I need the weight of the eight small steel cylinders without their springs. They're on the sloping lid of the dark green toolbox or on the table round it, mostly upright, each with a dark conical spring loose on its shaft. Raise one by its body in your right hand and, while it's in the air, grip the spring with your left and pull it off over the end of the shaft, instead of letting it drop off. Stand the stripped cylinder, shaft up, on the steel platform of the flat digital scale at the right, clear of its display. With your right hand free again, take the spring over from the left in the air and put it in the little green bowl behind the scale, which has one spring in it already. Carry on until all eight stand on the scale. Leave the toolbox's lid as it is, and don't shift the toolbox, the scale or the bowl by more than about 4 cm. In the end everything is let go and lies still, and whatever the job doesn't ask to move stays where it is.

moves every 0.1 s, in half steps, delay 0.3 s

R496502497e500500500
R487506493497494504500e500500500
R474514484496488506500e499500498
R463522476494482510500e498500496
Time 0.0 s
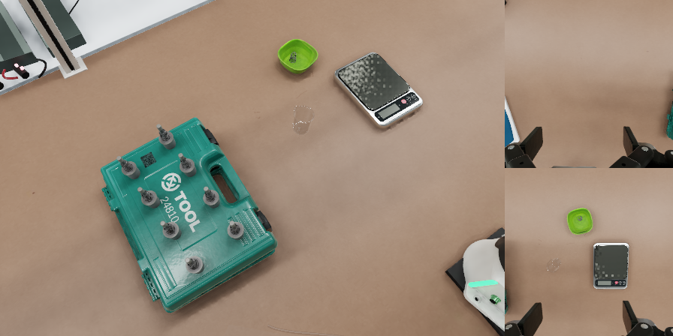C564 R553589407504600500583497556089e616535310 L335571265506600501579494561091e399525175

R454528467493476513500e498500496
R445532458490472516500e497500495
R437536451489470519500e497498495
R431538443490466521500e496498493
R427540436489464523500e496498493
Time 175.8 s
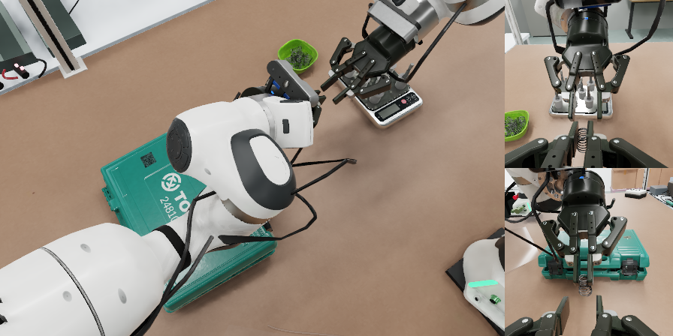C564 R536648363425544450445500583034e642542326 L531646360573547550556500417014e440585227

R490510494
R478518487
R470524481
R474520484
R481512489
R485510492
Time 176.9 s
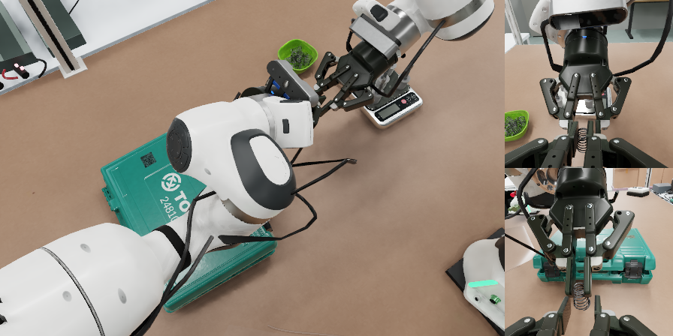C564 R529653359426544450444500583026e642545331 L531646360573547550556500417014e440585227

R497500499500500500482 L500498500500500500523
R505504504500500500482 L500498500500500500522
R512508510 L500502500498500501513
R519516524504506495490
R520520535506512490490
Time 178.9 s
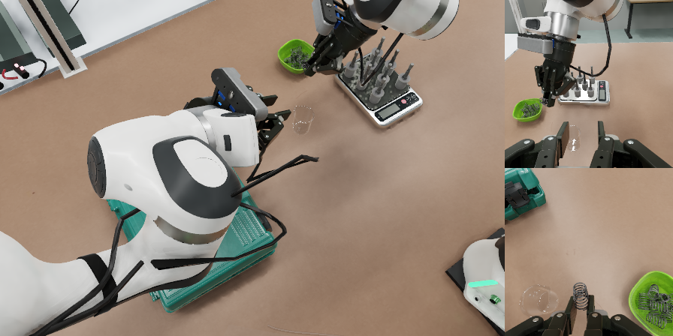C564 R531669398452588500500501600017e622543329 L511636347573547550556500417036e416564224

R494522559494524471490 L489494492500500500540
R498528557495524473490 L494498496500500500532
R497534555494524471490 L499500498500500500523
R499540541494520479490 L501500497500500500513
R498544530495514485490
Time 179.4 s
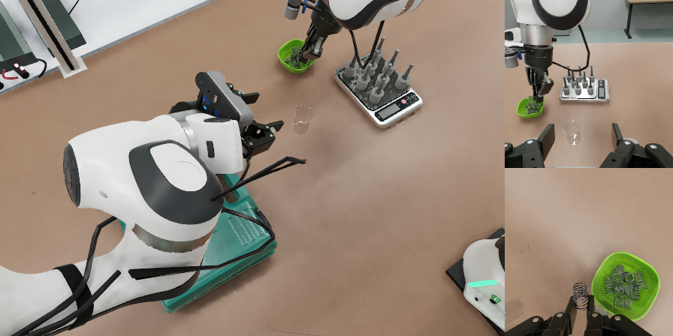C564 R530677414478597505526501597017e610551337 L506633344573547550556500417077e410561222

R503538514498506492514
R501526506501502497509
R498508501502500499509
hold
R500482500
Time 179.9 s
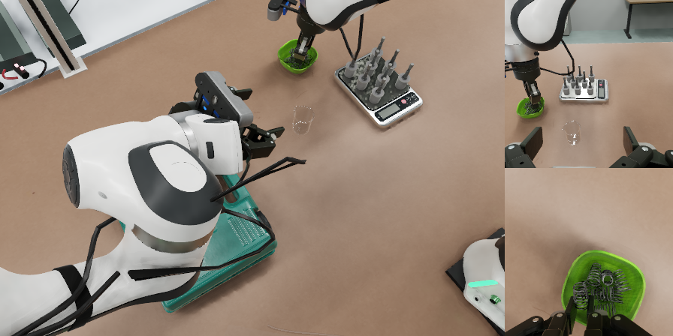C564 R529687420490599503536501593025e603559344 L507633344573547550556500417091e410560222

R498462501
R500440500
R501438497
R503448496
R501466497
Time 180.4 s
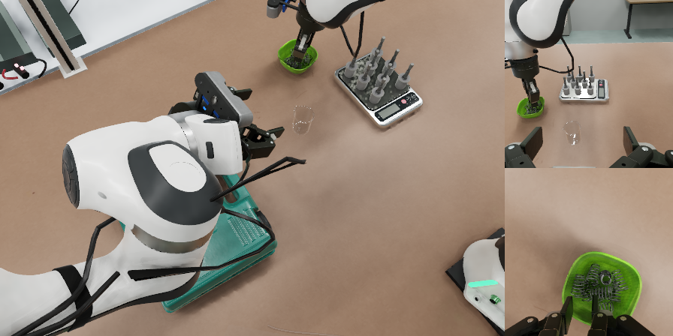C564 R529680421490599504536499593026e603558342 L507633344573547550556500417091e410560222

R499474498498500501540
R500474500498500501540
R502474499498500501540
R501478497500500500540
R501484497500500500540
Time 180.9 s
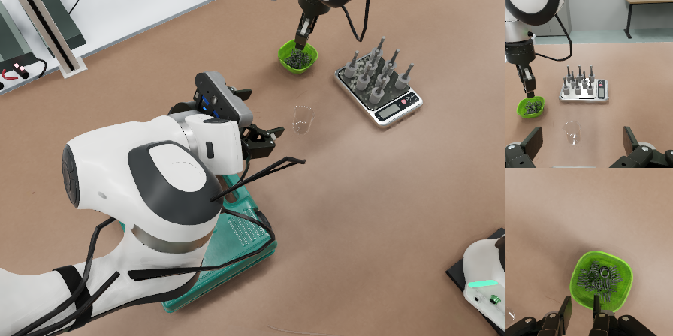C564 R530671421490599504536500593039e605553339 L507633344573547550556500417091e410560222

R501484497500500500532
R501482497500500500523
R501482497498500501514
R501488497498500501505
R500494500
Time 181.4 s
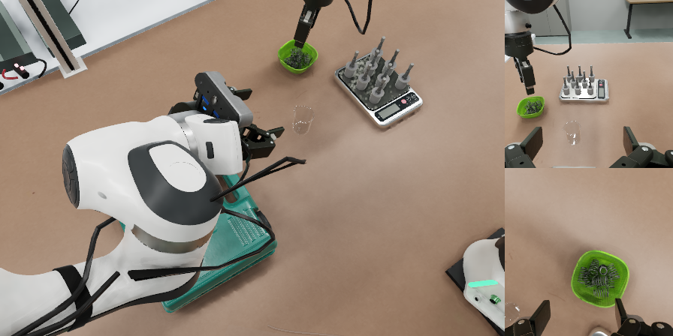C564 R530667421490599504536500593084e606552337 L507633344573547550556500417091e410560222

hold
hold
hold
hold
hold
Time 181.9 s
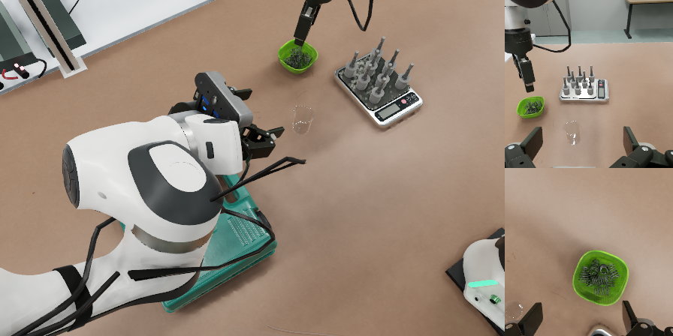C564 R530665421490599504536500593089e606551337 L507633344573547550556500417091e410560222

hold
hold
hold
hold
hold
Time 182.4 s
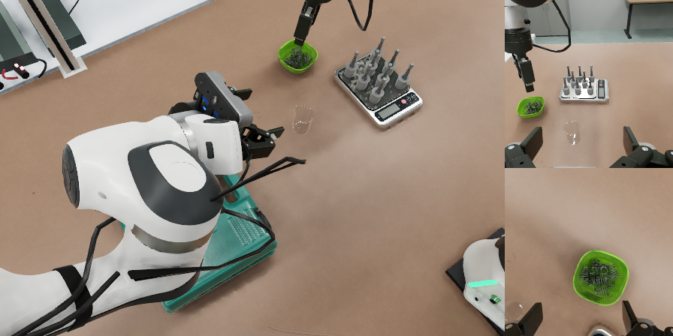C564 R530665421490599503536501593089e606551337 L507633344573547550556500417091e410560222

hold
hold
hold
hold
hold
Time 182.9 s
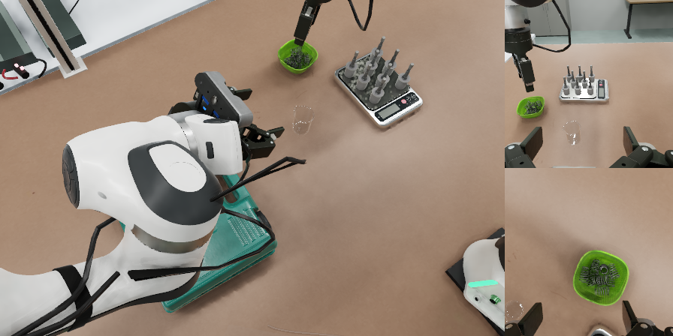C564 R530665420490599503536501593089e606551337 L507633344573547550556500417091e410560222

done
